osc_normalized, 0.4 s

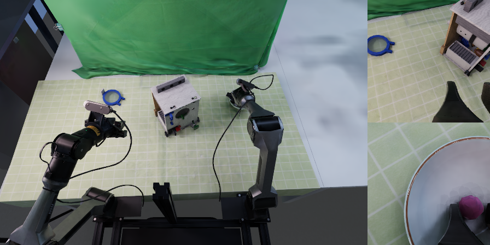R 506 -305 21, 42 -25 -87, -49 -87 1, 32. L 226 222 288, 69 -25 -68, -31 -95 4, 32. Camera -136 -10 934, 49 0 -87, 1 -100 0

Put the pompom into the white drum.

[-0.001, 0.002, 0.001, 0.000, 0.000, 0.000, 0.33, 0.000, 0.000, 0.000, 0.000, 0.000, 0.000, 0.34]
